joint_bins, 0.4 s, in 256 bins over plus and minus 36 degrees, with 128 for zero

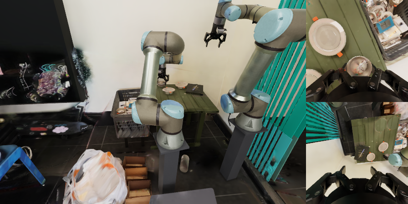R joints 80 -106 97 -99 -94 10, 460 -231 420, 30 -11 -95, 34 94 0, 88. L joints 65 -48 75 -117 -90 14, 722 83 42, 0 0 -100, 61 79 0, 80. Camera -581 531 603, 84 -23 -49, -26 -96 0

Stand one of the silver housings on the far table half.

128 128 128 128 128 128 255 122 136 114 135 128 133 116
